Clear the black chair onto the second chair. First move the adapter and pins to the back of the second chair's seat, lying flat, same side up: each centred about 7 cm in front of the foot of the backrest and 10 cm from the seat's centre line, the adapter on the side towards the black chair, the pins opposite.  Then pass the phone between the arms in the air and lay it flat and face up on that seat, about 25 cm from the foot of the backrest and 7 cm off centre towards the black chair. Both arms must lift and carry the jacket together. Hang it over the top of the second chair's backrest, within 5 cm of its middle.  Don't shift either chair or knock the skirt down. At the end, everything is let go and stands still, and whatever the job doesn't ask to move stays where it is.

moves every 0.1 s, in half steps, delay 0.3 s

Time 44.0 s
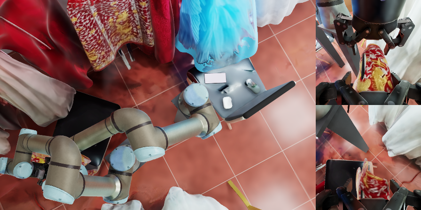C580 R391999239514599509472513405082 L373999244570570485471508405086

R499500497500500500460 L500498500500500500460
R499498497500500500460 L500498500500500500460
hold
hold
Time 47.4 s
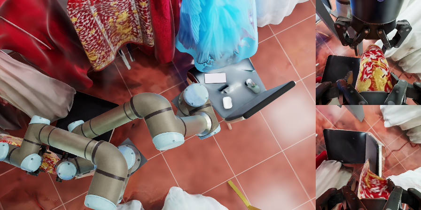C580 R380982258467594506476497403074 L365971262532594486477493403083

R613508609487482516490 L617506606487482516490
R629498595491486511490 L630496594491486511490
R636490588493490507490 L636490588493488507490
R642478572497496501490 L640480574496494502490
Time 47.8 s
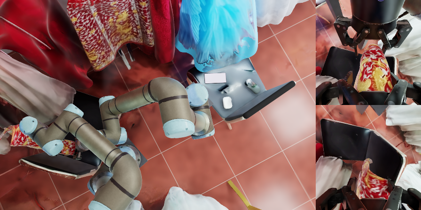C580 R396986280454588492490485402074 L383974283520596480492482402083

R644472565498498496490 L643476566498498499490
R648464552500502493490 L645468556502502494490
R650460545500504493490 L649464551502504489490
R648454534502508489490 L647460540503508488490
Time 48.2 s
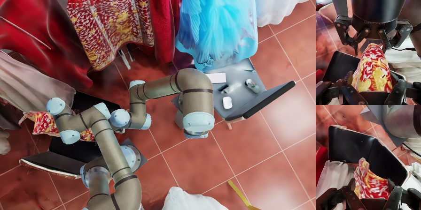C580 R422984295452586486496481402074 L408972298518596477499477403083

R648452526503510488490 L644458533504510486490
R643450516504512486490 L639456523506512484490
R640448509504512486490 L635456518506512484490
R640446499504512483490 L637454507506512484490
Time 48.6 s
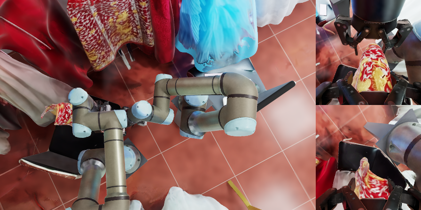C580 R449977304457589488491482402074 L435965307523595477494478403083

R643442494505512482490 L640450502507512483490
R646440482505512482490 L644448493505512482490
R648438476505512482490 L646446486504512479490
R649438467502510482490 L646446475503510481490
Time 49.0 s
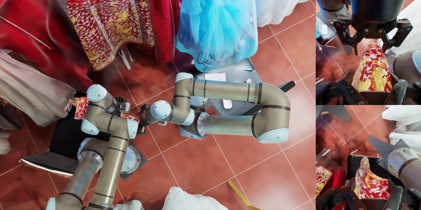C580 R476967305465594493482487402074 L461957309531593478484482403083

R647438463501510481490 L645446469504508479490
R646440458501506481490 L644448464503504481490
R646440458501504481490 L644450461502502479490
R643442458499498483490 L642452460501498481490
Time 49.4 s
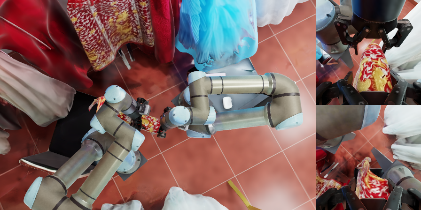C580 R503956300477597498474492404074 L487948305540589477475487404083

R642444460499496483490 L639454460499496483490
R646446465499490483490 L642456463499492483490
R650448470501488481490 L646458465499488483490
R655450480501482481490 L650460473501482481490
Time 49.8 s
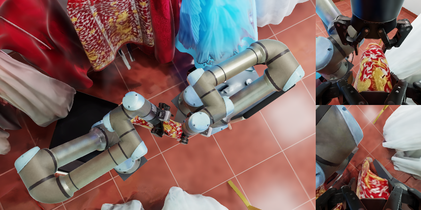C580 R530945293488599498472495404074 L513938298551583478473491404083

R655450490501478481490 L650462480501478481490
R656454508502474482490 L653464494502472479490
R655456519503472481490 L652466503503470481490
R653460537506468480490 L653470520505466482490
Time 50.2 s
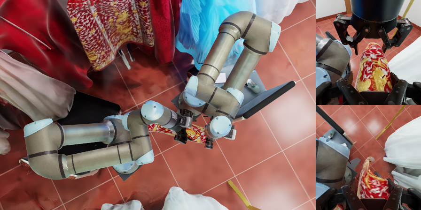C580 R558935288500600498480498402074 L540931292561577482480493402083

R652462550506466480490 L650472530505464482490
R647470569507464483490 L648480548506462480490
R640476579507464483490 L643484559508462481490
R631484596508464484490 L635494575509464482490
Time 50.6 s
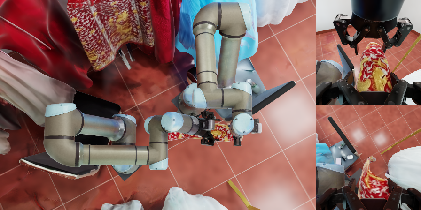C580 R586927292512599501499501400074 L568925292572569497499497400083

R624490606508464484490 L628498585510464485490
R611504619511466488490 L618512600509466487490
R604514625509468489490 L610520609509468489490
R592530633509474494490 L599536619508472491490
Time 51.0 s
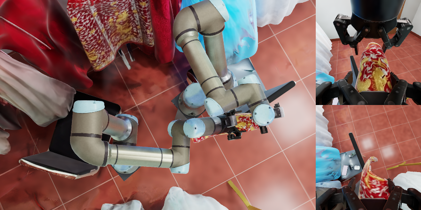C580 R612923307522597510523504403074 L594923304578560518522500402083

R586538634508476496490 L593542624509474494490
R579548634507480497490 L585552626507478497490
R576556635506482499490 L582558626506480499490
R574566631502484501490 L577566626503484499490
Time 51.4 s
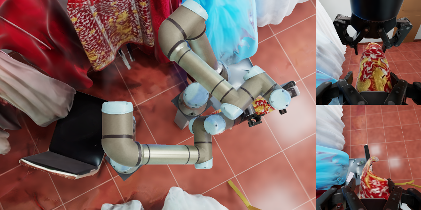C580 R631926330525595519541507409074 L614928323576554536540504409083

R573572628501486503490 L577570623499486502490
R576580617496490507490 L578574617495490504490
R578586614494492508490 L582578612493490507490
R582590576491494511490 L584580575492494509490
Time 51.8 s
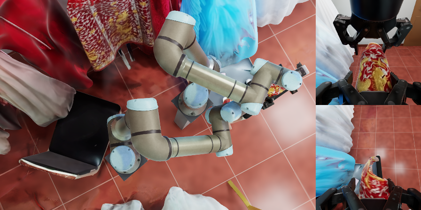C580 R645937355523594525552509415074 L629938346572552546551506414083

R585590542491496511490 L587578543489494509490
R575574492492498509490 L575566495491498506490
R562560469494500506490 L562552472495498504490
R540538457 L540532462
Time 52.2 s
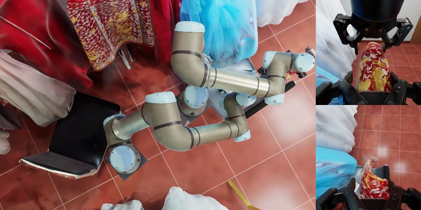C580 R660952373518596522556509417074 L644953363567558547555505416083

R530528462 L530522469
R514512478 L514510486
R507506490 L506504494
hold
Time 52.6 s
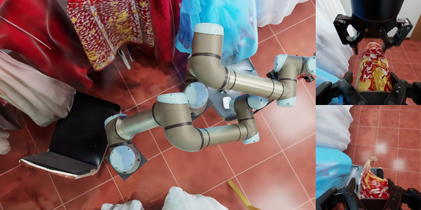C580 R670962368515597519556507417074 L655962358565562545555503417083

hold
L499498504
L499498504
hold
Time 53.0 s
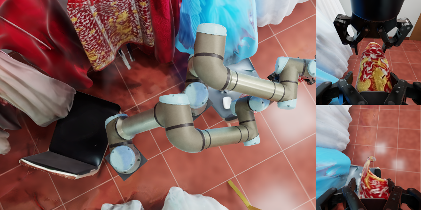C580 R672963367515597519556507417074 L656963356565562545555503417083

hold
R505502489499498502490 L507500493497498501490
R513502480 L514500483
R527512460496498502490 L528510466494498501490
R534522448493500503490 L535518454
R532550452493500503490 L532544456496498502490
R523572462494500506490 L522566467497498505490
R507592483496500507490 L508586488496498507490
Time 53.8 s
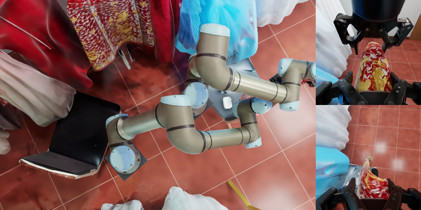C580 R675964362514598517557507418074 L659964352564563544556502417083

R500594493496500507490 L501588498496500507490
R493596503496500507490 L494590508496500507490
R492596504494500508490 L493590510496500507490
R492592504494500508490 L492586512496498507490
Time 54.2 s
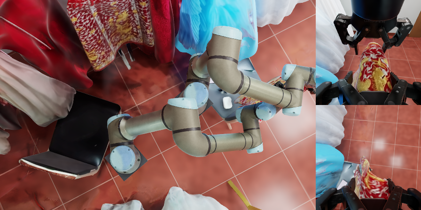C580 R678977357510598514557506418074 L663976346562566543556501417083

R492588504496500507490 L493582510496498507490
R493576503 L494572508497500505490
R496568502498500503490 L496564509498500503490
R497554501496500502490 L497550508
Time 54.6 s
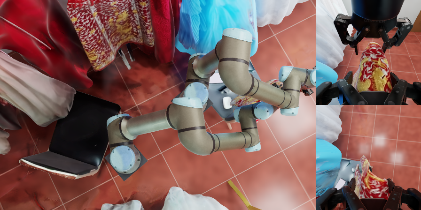C580 R677994358506599511556506418074 L662992347559570541556502417083

R496548499 L498544506496498502490
R497534498496502502490 L497530505
R498526496 L498524503
R498514496 L499510504
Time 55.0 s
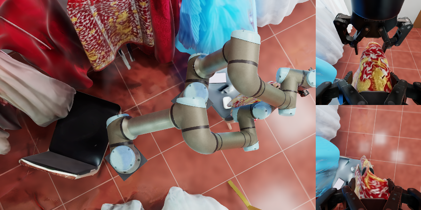C580 R677999358504599510556506418074 L661999348557572540556502417083

R499506497 L501504503
hold
hold
hold
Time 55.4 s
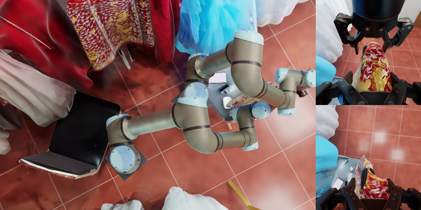C580 R676999359503600509556505417074 L661999348557573539556501417083

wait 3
L501498503500500500514
L501494503500500500505
L501482503503500495505
L499470502507500490500
L498462499509500487500
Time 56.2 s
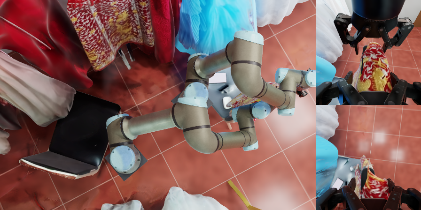C580 R676999358503600509556505417074 L661999348557573539556501417083

L495462497509500487500
L491470492508500488500
L486478488507500490500
R501500498500500500514 L486494486504500493500
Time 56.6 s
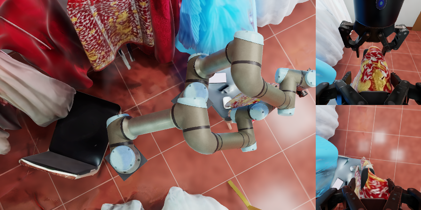C580 R676999358503600509556505417074 L661999348560568542556501417088

R501500498500500500514 L488494489
R501494498500500500514 L489492491
R501486498500500500510 L489488491
R499468497 L488478489
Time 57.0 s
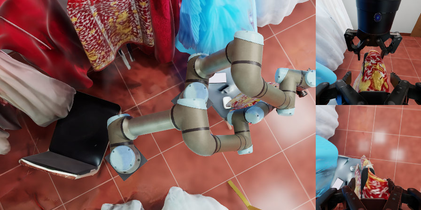C580 R676999358503600508556505417076 L658999347564562545557501418087

R501452498 L489468488
R502436497 L487460487
R501430498 L486460486
R501430496 L486464488
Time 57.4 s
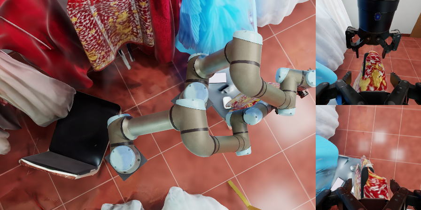C580 R676999358503600508556506417087 L656996345564562545557501418087

R499436497 L488466489
R499456497 L493478493
R500470500 L496488492
R500488500 L498500496
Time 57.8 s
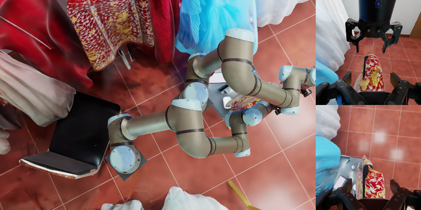C580 R676995357503600508556505417087 L654989343564562545557501418087

R502492501
hold
hold
hold
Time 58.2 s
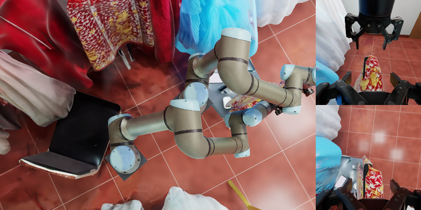C580 R676990357503600508556505417087 L653987342564562545557501418087

hold
hold
hold
hold
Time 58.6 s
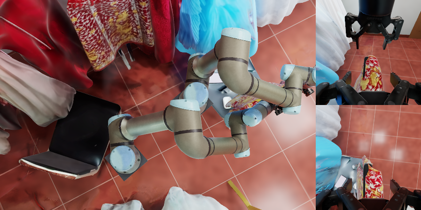C580 R676990357503600508556505417087 L653987342564562545557501418087

hold
hold
hold
hold
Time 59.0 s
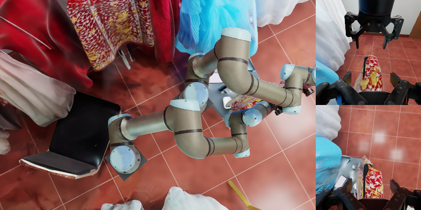C580 R676990357503600508556505417087 L653987342564562545557501418087

hold
hold
hold
hold
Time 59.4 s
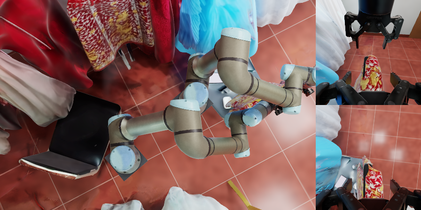C580 R676990357503600508556505417087 L653987342564562545557501418087

done
